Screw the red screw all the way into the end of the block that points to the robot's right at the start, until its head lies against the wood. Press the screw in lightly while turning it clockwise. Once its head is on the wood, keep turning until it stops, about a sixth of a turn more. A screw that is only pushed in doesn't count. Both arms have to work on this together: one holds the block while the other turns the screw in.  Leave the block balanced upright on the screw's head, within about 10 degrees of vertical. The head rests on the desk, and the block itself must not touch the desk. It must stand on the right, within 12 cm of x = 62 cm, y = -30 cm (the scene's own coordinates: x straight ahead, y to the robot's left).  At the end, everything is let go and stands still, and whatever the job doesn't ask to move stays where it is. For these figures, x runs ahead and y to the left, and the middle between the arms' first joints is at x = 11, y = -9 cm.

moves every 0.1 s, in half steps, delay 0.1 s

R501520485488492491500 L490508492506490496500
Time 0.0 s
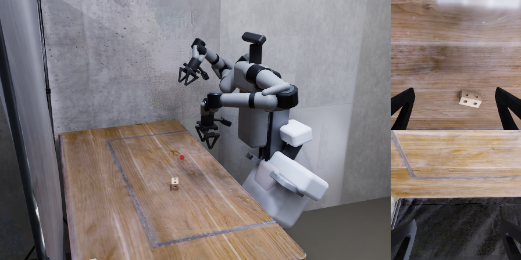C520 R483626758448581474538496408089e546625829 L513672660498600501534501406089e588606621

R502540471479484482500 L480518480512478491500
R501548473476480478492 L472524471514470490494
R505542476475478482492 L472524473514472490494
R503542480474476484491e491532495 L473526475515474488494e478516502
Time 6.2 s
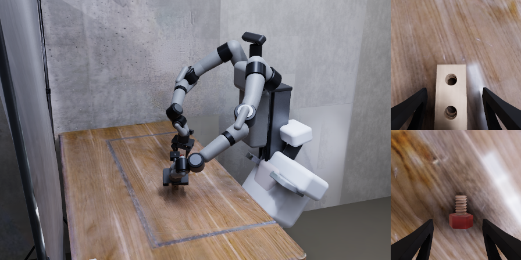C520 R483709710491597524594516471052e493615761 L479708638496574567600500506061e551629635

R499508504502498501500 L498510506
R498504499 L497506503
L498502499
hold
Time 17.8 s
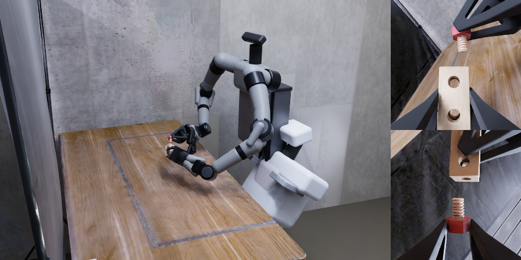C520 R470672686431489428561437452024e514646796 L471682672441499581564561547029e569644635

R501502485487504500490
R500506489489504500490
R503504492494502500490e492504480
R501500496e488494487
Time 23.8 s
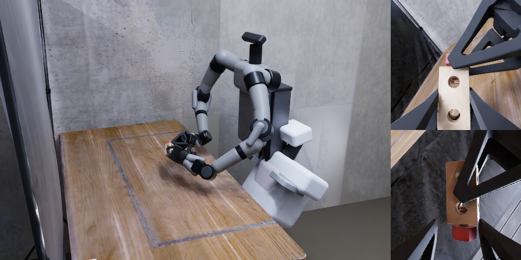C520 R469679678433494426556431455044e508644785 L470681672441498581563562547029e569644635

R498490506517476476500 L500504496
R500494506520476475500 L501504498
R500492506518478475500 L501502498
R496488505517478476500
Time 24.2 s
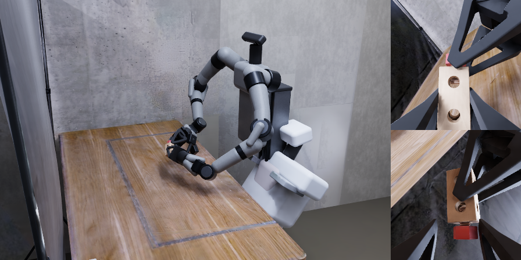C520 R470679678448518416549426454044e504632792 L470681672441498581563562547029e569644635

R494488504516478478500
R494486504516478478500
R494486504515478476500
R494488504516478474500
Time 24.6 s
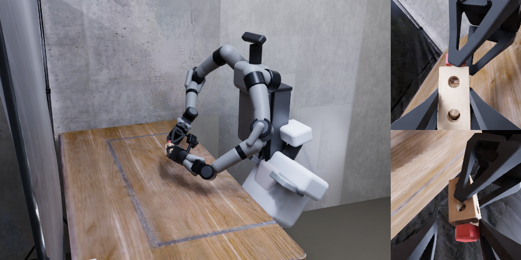C520 R471680678468537413543424452044e501622795 L470681672441498581563561547029e569644635

R495488502517476476500e491470501
R492492505517478476500e491478497
R493496506517480476500
R496500505520478475500
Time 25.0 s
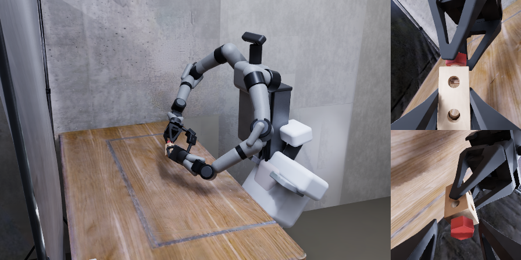C520 R470679679491552415535422448044e499616793 L471681672441498581563562547029e569644635

R499490497518476475500
R495490496511488487500
R496492494
R501498496
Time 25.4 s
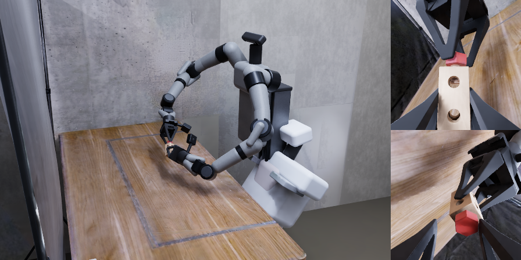C520 R469678679505560420532423445044e497614789 L471681672441499581563561547029e569644635

hold
hold
hold
hold
hold
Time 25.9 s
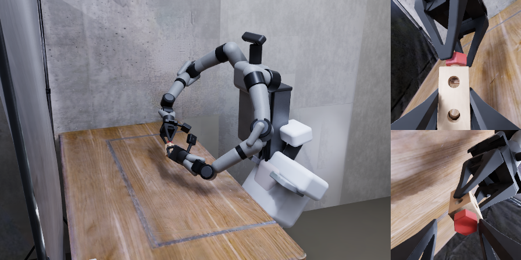C520 R469678679505560420532423445044e497614789 L471681672441499581563561547029e569644635

hold
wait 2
R504496500
R506492500
R504494501500500500460
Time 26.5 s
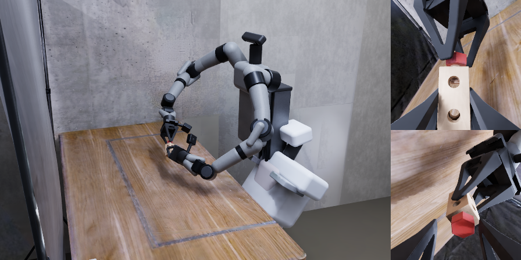C520 R471678678506559420532423445044e497614789 L471681672441499581563561547029e569644635

R496496505500500500460
R493500506499500502470
R493498506499502502480
R494498504500502500480
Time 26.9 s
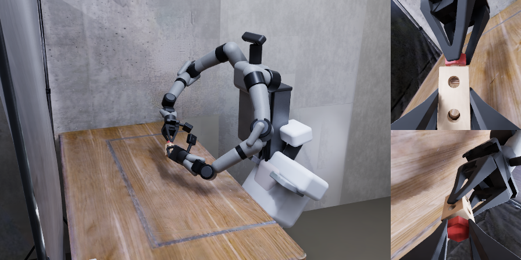C520 R472677678506559420532423446021e497613789 L471681672441498581563561547029e569644635

R493500506500500500480
R494500504
R495500502
R495500502
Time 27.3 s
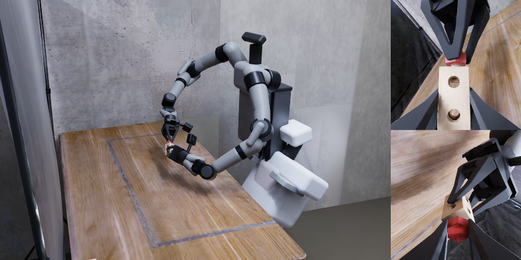C520 R472677678506559419532422446021e497613789 L471681672441498581563561547029e569644635

R495502502
R497502503
hold
hold
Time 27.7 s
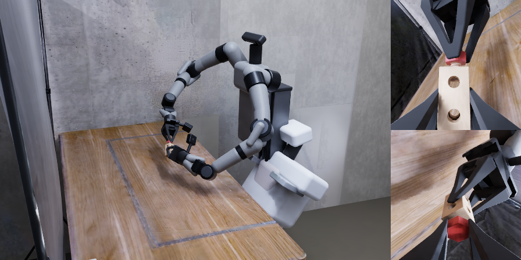C520 R471677679506559419532422446021e497614790 L470681672441499581563561547029e569644635

hold
R498500499503528463490
R499502497506556426490
R500504496508568409490
R500506496507566411490e514538524
R499508497507566411490e514542524
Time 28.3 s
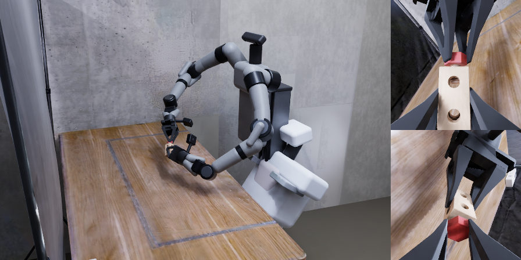C520 R471677677506559420462427443021e498616792 L470681672441499581563561547029e569644635

R501510498506568408490
R503512499508566409490
R503512499508566409490
R503514497508566409490
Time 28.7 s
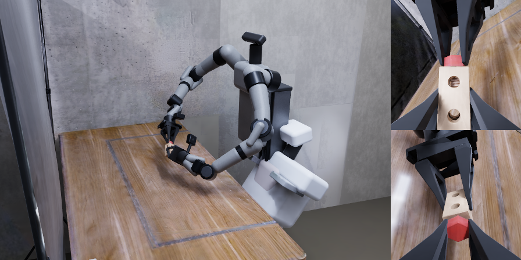C520 R471677677506559419406475475021e500623794 L471682672441499581564561547029e569644635

R505514493508566409490e507562486
R505512491505552427490e509564482
R509512493503540446490
R508512495504528461490
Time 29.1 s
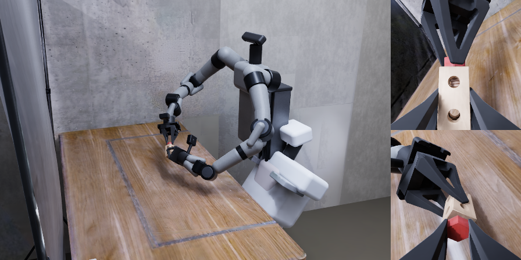C520 R470678676505558419404526513021e501631792 L471683671440500580564561548029e570644635

R508514496504522467490 L499496504
R506510496503518474490 L499496504
R508510496503518474490 L499496504
R500500500500500500490 L499496504
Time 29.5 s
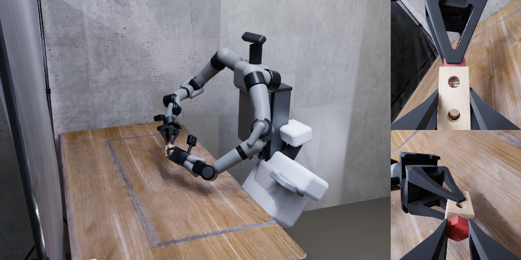C520 R471679676505560420414543527022e501634790 L471683671440500580564561547029e570644635

R500500500500500500490 L499494504
L498494506
L499494504
L499496504
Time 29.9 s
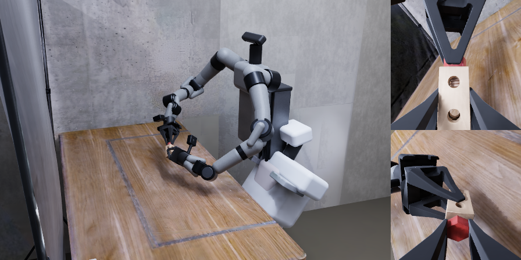C520 R470678676505559419414543526022e501635790 L471683671441500580564561547029e570645635

L497496503
R503500499501498503524 L499496504
R502500501500496506524 L499496504
R503492510500496506521 L499496502
R509482516 L497502497
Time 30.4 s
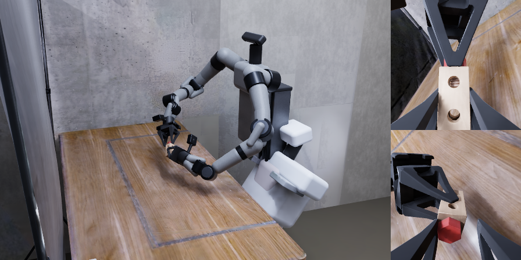C520 R469679677503560420412540527044e501633792 L471681672441498581563561547029e569645635

R504468529496494499500 L498506495
R496458539494492498500 L500508494
R476444553494490500500 L500508494
R470438557494486500500 L502506494
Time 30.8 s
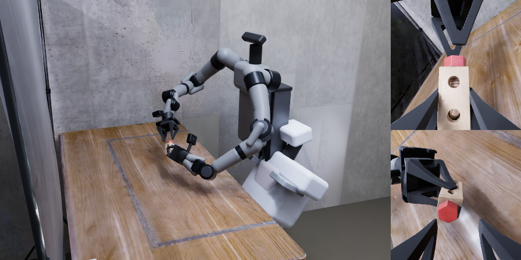C520 R467673686507558419412541522044e502628798 L471681672442498581563562547029e569645635

R461436560491484501500 L501504496
R458438557491484501500 L501504498
R451444559491484501500 L501504498
R451444557491482501500e501474513
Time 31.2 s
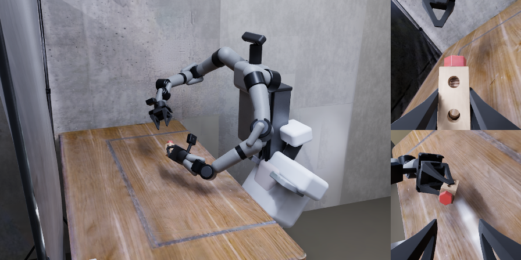C520 R458661698517553417410543509044e503618804 L471681672441498581563562547029e569645635

R454440556489480500500e499478508
R458442555490478498500
R479470533494486498500
R493482506
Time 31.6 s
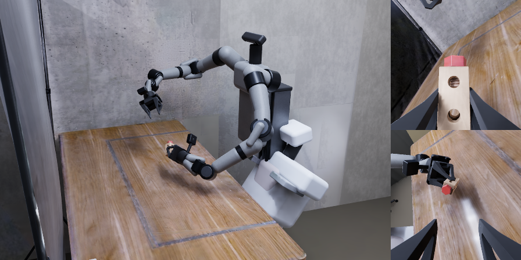C520 R448652710526549417410543498044e503614805 L471681672441498581563561547029e569645635

R508492490
R510496489
R510496489
R508496490
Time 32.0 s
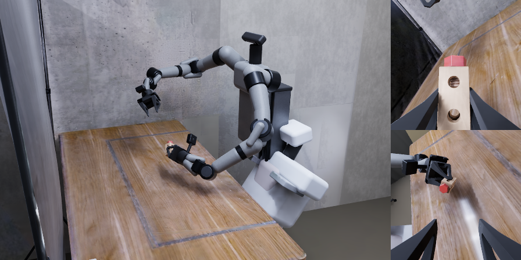C520 R448651710526549417410543497044e502613805 L471681672441498581563561547029e569645635

R507496492
R503498497
R503500499
hold
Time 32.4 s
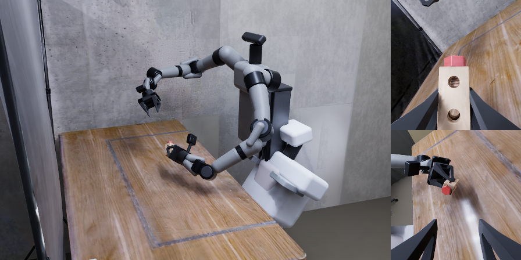C520 R449651709527548417410543496044e502613805 L471681672441498581563561547029e569644635

L494502511483502506490
L487504523468506512490
L484498532465510515490
L478490530465508515490
L479492535464508517490
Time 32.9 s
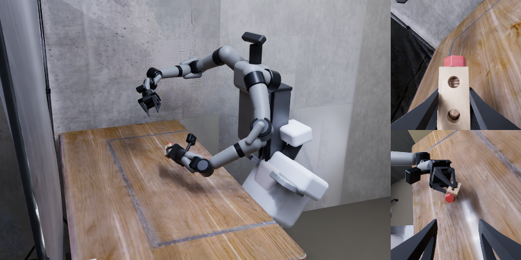C520 R449651709527548417410543496044e502613805 L469684677444514582561574528029e569643634

L481494535464508517490
L480498531463506514490
L479494535465508515490
L479494535465510515490
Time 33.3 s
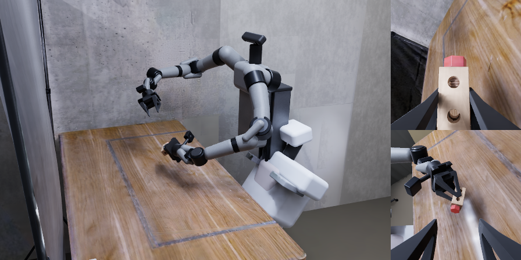C520 R449651709527548417410543496044e502613805 L465685683446530579553585504029e568642634

L481500535463508514490
L482498544463510514490
L482498542465510515490
L481500540463510514490
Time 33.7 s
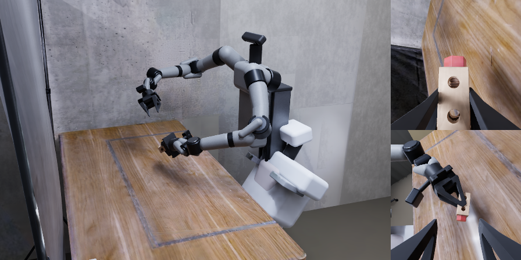C520 R449651709527548417410543496044e502613805 L461686690446545571545587479029e566641634

L481500540463510514490
L481498540463510514490
L479498539463508514490
L481502540463508514490e482510515
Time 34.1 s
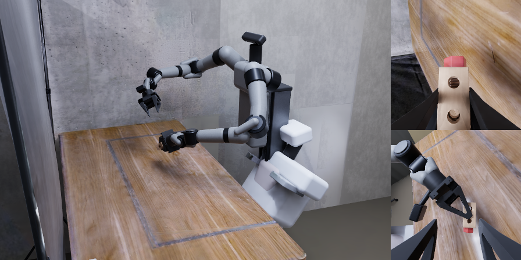C520 R449651709527548417410543496044e502613805 L458688696445558560536582454029e563641636

L481502540465510515490
L482502538465508513490
L484506539464508512490
L479498535463508514490
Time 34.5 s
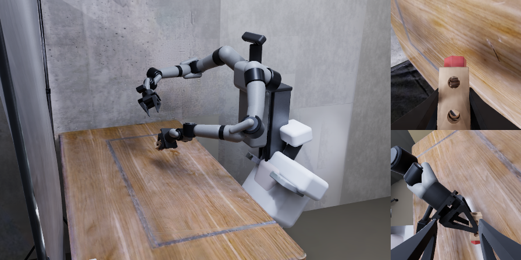C520 R449651709527548417410543496044e502613805 L455691703443567547526569433029e559642639

L479500535463508514490
L479502533463508514490
L481504534465510515490
L481504529465508515490
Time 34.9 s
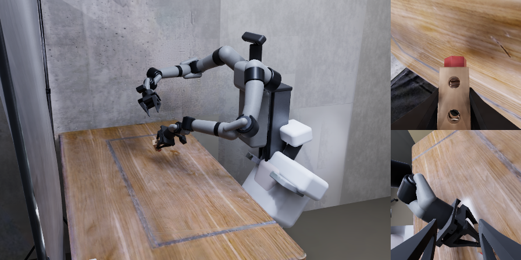C520 R449651709527548417410543496044e502613805 L452692710438571533515552416029e553642643

L482510521463506514490
L482514521461506513490
L482512519463506514490
L487504512478504509490
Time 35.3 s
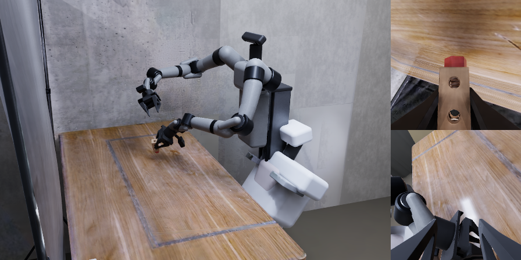C520 R449651709527548417410543496044e502613805 L449696714433572517507529405029e548642647

L488504509480502508490
L487510506476502508490
L490508511476504508490
L494502511485502505490
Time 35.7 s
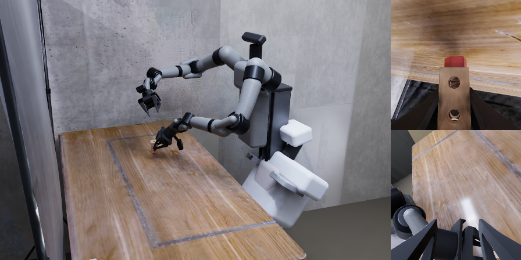C520 R449651709527548417410543496044e502613805 L448698716430571509503516401029e545642650

L491500501487502506490
L492506499485502505490
L495508502483502505490
L494504504485502505490
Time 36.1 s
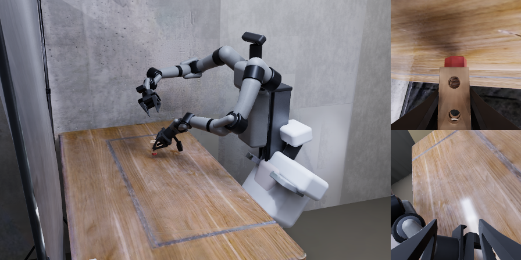C520 R449651709527548417410543496044e502613805 L447699717428569504501508400029e543642652

L492502505485502505490
L494504500488500504490
L496502500493500502490
hold
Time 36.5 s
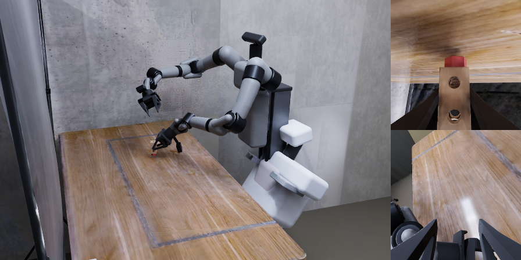C520 R449651709527548417410543496044e502613805 L446699718426567501500502400029e542642654

L497498497
L497498497
L497498497
hold
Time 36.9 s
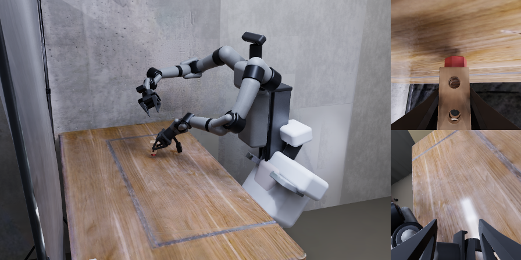C520 R449651709527548417410543496044e502613805 L446699718426567501500501400029e542642654

hold
L499504497
L500508500
L500508500
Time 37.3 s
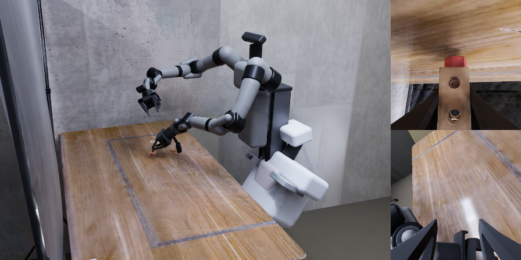C520 R449651709527548417410543496044e502613805 L446700717426567500500500400029e542642654

L503508503
L503510503
L503510503
L502512505
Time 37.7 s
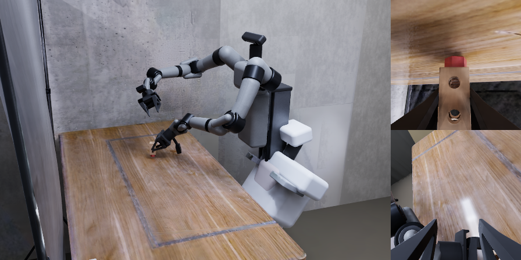C520 R449651709527548417410543496044e502613805 L446701716426567499501499400029e542642654

L504510508
L504510508
L504508506e496492500
L504506506e496492500
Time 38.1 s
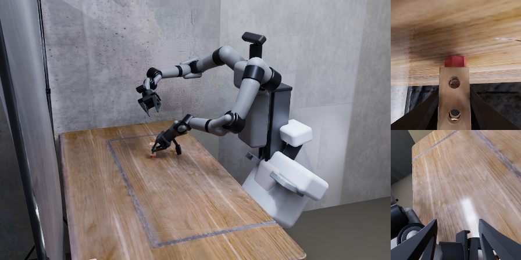C520 R449651709527548417410543496044e502613805 L446702717425566499501499400029e542642655

L500500500500500500490
L500500500
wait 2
L503502503501502498516
L503502503501502498516
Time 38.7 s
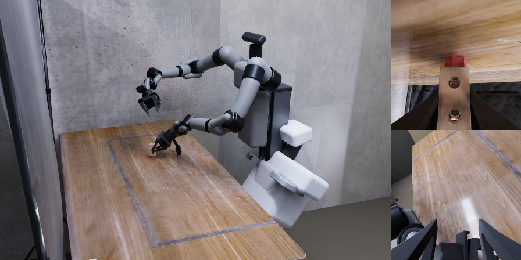C520 R449651709527548417410543496044e502613805 L446702717425566499501499400029e541642655

L502500501500500500515
hold
hold
hold
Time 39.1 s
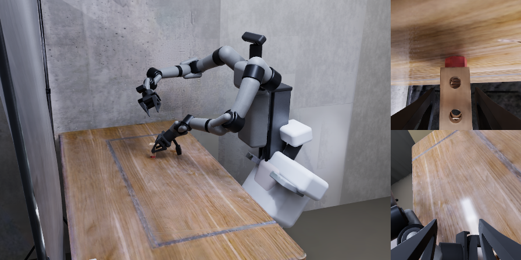C520 R449651709527548417410543496044e502613805 L446702717425566499500499400043e541641654

hold
L506496502500500500517
L512490502500500500517
L538462501500500500510
L558436500
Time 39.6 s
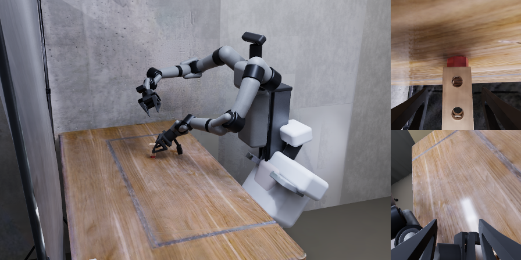C520 R449651709527548417410543496044e502613805 L449700718426567499501499400060e543640652

L565418496
L565418492
L540450491
L511484493
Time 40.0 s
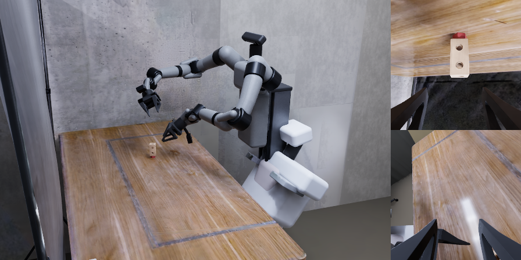C520 R449651709527548417410543496044e502613805 L461684719425566500500500400060e547635645

L499504491
L500504494
L500504494
L500504494
L500504496
hold
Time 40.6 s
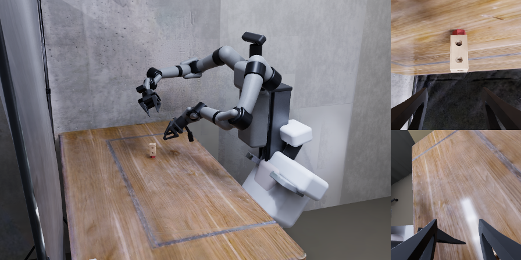C520 R449651709527548417410543496044e502613805 L461685718425566500500499400060e547634644

hold
hold
hold
hold
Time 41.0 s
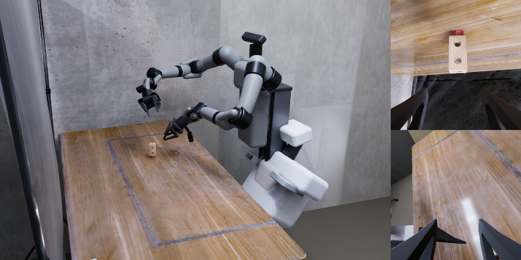C520 R449651709527548417410543496044e502613805 L461685718425566499500499400060e547634644

hold
hold
hold
hold
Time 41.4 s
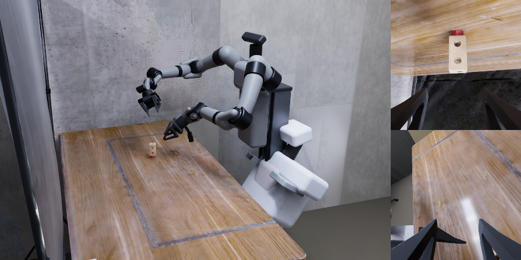C520 R449651709527548417410543496044e502613805 L461685718425566499500499400060e547634644

hold
hold
hold
hold
